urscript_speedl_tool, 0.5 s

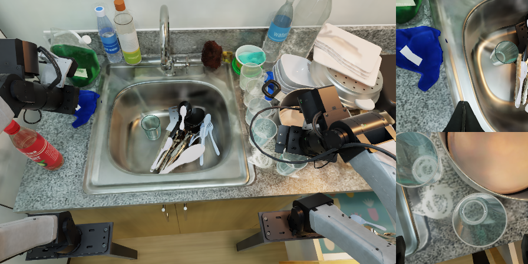R 284 570 284, 8 92 37, 98 -1 -18, 95. L -310 536 392, 11 82 56, 98 -1 -18, 0. Camera 733, 3 87 49, 100 -4 0

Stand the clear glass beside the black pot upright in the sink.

speedl(in_tool([-0.026, 0.025, 0.062, -0.01, 0.02, 0.04]), a=5) # right
rq_move(4) # right
speedl(in_tool([0.000, 0.000, 0.000, 0.00, 0.00, 0.00]), a=5) # left
rq_move(255) # left
